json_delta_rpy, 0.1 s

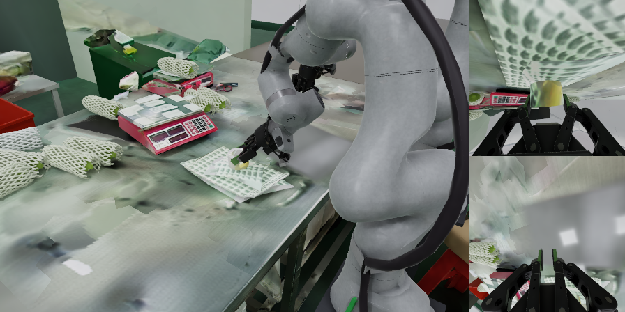R 496 -385 164, 22 -5 -97, -91 34 -22, 25. L 530 7 81, 67 27 -69, -37 93 0, 73. Camera -46 837 719, 49 -69 -53, -82 -58 0

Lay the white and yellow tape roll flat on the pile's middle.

{"right": {"position": {"x": -1.9, "y": 0.9, "z": 1.0}, "grip": 0.27}, "left": {"position": {"x": 0.3, "y": 0.4, "z": -0.5}, "grip": 0.50}}
